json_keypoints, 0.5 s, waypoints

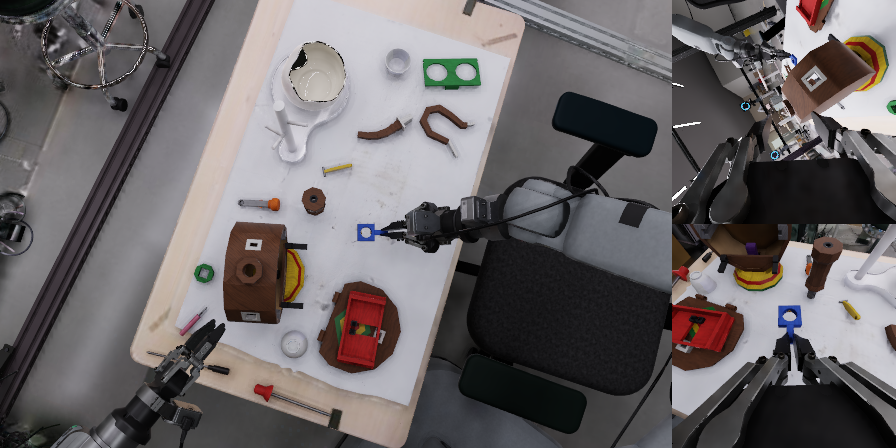R 390 -387 75, 55 44 -71, 62 -78 -1, 9. L 511 -72 234, 1 -97 -26, 38 24 -89, 56. Camera 399 -233 1037, 8 -11 -99, -78 -62 1
{"right": {"points": [323.9, -439.3, 160.6, 380.8, -375.0, 75.4, 398.9, -398.0, 75.3]}, "left": {"points": [509.4, 43.4, 265.0, 525.3, -63.3, 200.3, 496.6, -81.7, 267.8]}}

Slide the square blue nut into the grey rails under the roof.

{"right": {"points": [360.0, -304.8, 271.6, 423.9, -246.7, 187.7, 435.6, -263.0, 187.7]}, "left": {"points": [509.4, 43.5, 264.8, 525.3, -63.2, 200.0, 496.5, -81.7, 267.9]}}
